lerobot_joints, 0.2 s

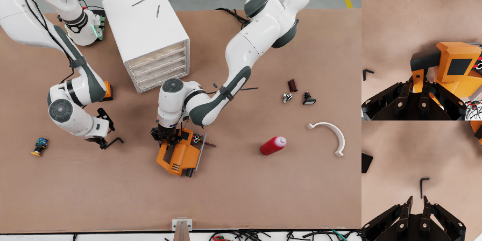R joints 6 34 11 -105 -8 138 -107, 622 -341 72, -1 1 -100, 78 62 0, 35. L joints -29 70 -30 -53 51 135 131, 646 -63 57, 37 -14 -92, 30 95 -2, 27. Camera 868 15 1010, -34 -1 -94, 1 100 -1
{"right_j1.pos": 6.0, "right_j2.pos": 33.7, "right_j3.pos": 10.9, "right_j4.pos": -104.6, "right_j5.pos": -8.4, "right_j6.pos": 138.3, "right_j7.pos": -107.2, "right_grip.pos": 40, "left_j1.pos": -29.5, "left_j2.pos": 70.5, "left_j3.pos": -30.2, "left_j4.pos": -53.0, "left_j5.pos": 50.6, "left_j6.pos": 135.0, "left_j7.pos": 131.0, "left_grip.pos": 31}

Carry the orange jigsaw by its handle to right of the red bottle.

{"right_j1.pos": 6.3, "right_j2.pos": 34.1, "right_j3.pos": 10.9, "right_j4.pos": -103.8, "right_j5.pos": -9.4, "right_j6.pos": 138.5, "right_j7.pos": -107.3, "right_grip.pos": 39, "left_j1.pos": -30.7, "left_j2.pos": 73.4, "left_j3.pos": -29.3, "left_j4.pos": -50.6, "left_j5.pos": 50.7, "left_j6.pos": 134.1, "left_j7.pos": 130.8, "left_grip.pos": 0}
